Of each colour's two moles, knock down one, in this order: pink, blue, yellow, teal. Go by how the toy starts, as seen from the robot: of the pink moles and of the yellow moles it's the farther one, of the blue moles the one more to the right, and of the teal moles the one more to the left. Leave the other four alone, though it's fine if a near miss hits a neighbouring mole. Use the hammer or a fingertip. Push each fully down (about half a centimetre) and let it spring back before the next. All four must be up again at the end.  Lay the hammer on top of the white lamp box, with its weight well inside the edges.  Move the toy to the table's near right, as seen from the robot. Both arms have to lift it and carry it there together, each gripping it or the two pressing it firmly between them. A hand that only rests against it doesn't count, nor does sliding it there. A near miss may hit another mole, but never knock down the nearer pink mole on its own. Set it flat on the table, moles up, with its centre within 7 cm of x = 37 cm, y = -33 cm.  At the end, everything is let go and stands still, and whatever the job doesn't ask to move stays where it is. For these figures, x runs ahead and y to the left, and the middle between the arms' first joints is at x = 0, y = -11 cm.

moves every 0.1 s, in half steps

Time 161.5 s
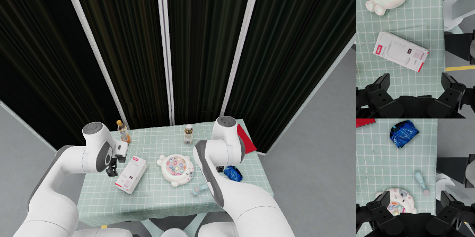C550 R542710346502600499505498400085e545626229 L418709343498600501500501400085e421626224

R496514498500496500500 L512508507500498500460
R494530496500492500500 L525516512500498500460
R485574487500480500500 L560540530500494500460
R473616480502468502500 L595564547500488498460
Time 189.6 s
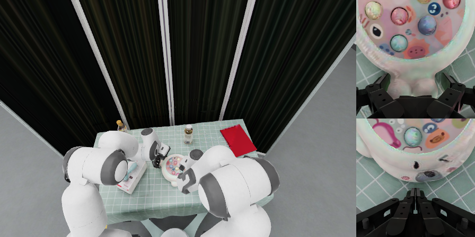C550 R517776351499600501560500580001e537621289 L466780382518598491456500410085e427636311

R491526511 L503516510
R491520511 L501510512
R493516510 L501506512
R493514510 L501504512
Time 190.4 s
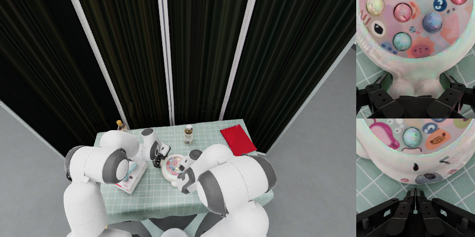C550 R516778351500600501559500580001e536622291 L466782383518598492457500410085e427637313

R493512508
R493512508
R494510506
R496506504
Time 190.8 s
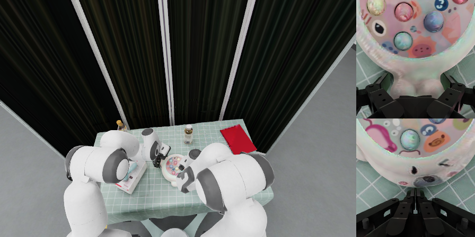C550 R516779352500600500560500580001e536623293 L467782384518598492457500410085e427638313

R498504502
hold
hold
hold
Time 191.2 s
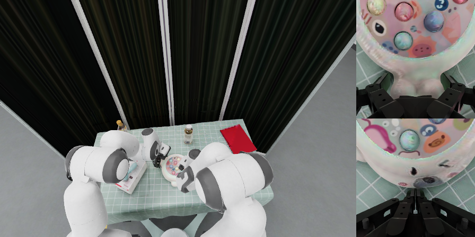C550 R516779352500600500560500580001e535623294 L467782384518598492457500410085e427638313

hold
hold
hold
R496500502 L502500498
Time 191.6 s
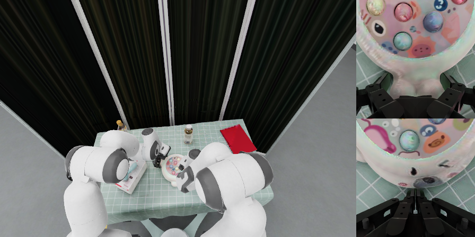C550 R516779352500600500560500580001e535623294 L467782383518598491457500410085e427638313

R494500504 L506500496
R481494517502500500499 L521500485498502500500
R472490524506500502499 L530502478496502498500
R472490524506498502499 L532502478
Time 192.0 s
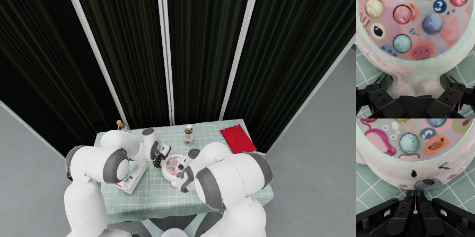C550 R515779353500600500561500579001e535623294 L467782383517598491456499410085e428638313

R466488532508496503499 L540502471494502498500
R459486537510496505499 L546502467494502496500
R455484543510496505499 L551502464492502495500
R451482547512496505499 L557502460492502495500
R446480550512496505499 L561502456492502495500
R442478554514496505499 L566502453490502495500
R438476560516496507499 L570504449490504495500
R435476562516494507499 L574504447490504493500
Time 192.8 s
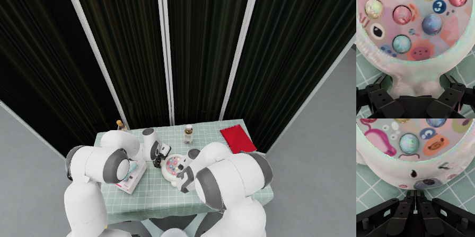C550 R515779353500600500561500579001e535623294 L467782383517598491456499410085e428637313

R435476562516494507499 L574504447490504493500
R435476562516494507499 L574504447490504493500
R435476562516494507499 L574504447490504493500
R435476562516494507499 L574504447490504493500
R435476562516494507499 L574504447490504493500
R435476562516494507499 L574504447490504493500
R435476562516494507499 L574504447490504493500
R435476562516494507499 L574504447490504493500
R435464564516494507499 L574490449490504493500
R435454566518494507499 L576478451492504493500
R443432564516494507499 L580456450492502493500
R450412561516494507499 L586436448492502493500
R470390556516492505499 L600418441492498493500
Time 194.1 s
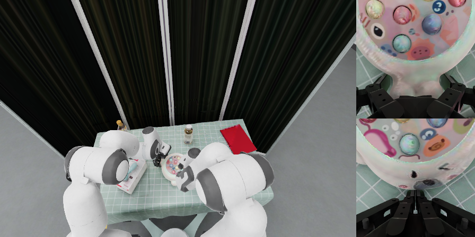C550 R515778353500600500561500579001e536623293 L467780384517598491455500411085e428637312

R488376549516488505499 L615408434492496493500
R485392547516488505499 L611428432490496493500
R499404540516486505499 L624444423490494493500
R512416533516482505499 L632458417490492493500
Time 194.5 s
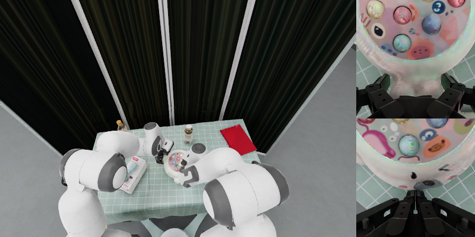C550 R520769354500600499561500579001e540620283 L472769384517598492456501410085e429632306

R500432534516484505499 L622474419488492493500
R514442531516482505499 L632482415490490493500
R524450530514480503499 L641486414491488491500
R508452533514482503499 L626488419491490491500
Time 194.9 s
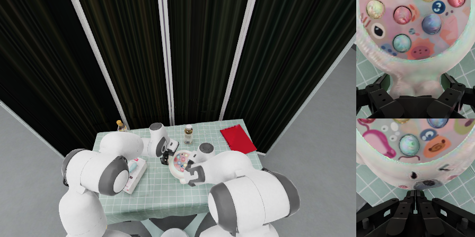C550 R530767353500600499557501582001e543618278 L481767381517598492460500409085e431631304

R489452535514484503499 L610490426493492491500
R496454534514484503499 L617488428495492492500
R514456531514480503499 L634488425497490492500
R508456533514482503499 L627488429497492492500
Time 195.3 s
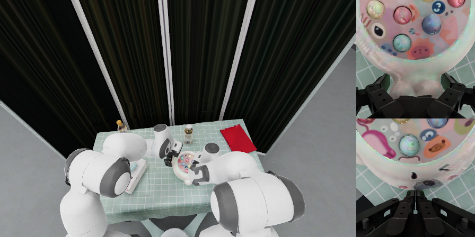C550 R537767352501600499555501584001e545618277 L487767378517598492463499407085e433631304

R494456532514484503499 L617488434497494490500
R500458530514484503499 L621488435497494490500
R512458527512480503499 L633488433499492490500
R504460528512482503499 L627488435499492490500
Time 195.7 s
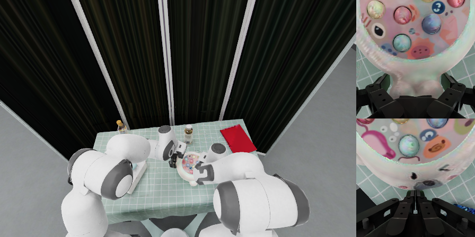C550 R545767352501600499552501585001e546618276 L493766376517598493467499406085e435631303

R510468525512482503499 L635496434499492490500
R512476523512482503499 L635502436499494490500
R508492523512482501499 L633520439499494490500
R504510524512482501499 L631536441499494490500
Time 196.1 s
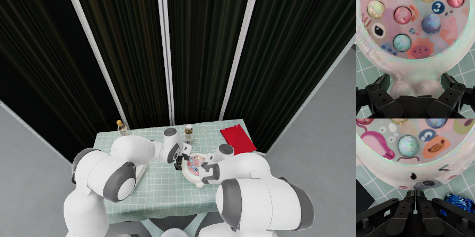C550 R553768350500600498549501587001e548618277 L501767372518598494470499404085e438632303

R486522527512484501499 L616548448499496490500
R472532530510484501499 L603554455499498490500
R460530533510486503499 L593550461499500490500
R453524537510488503499 L587542464499500490500
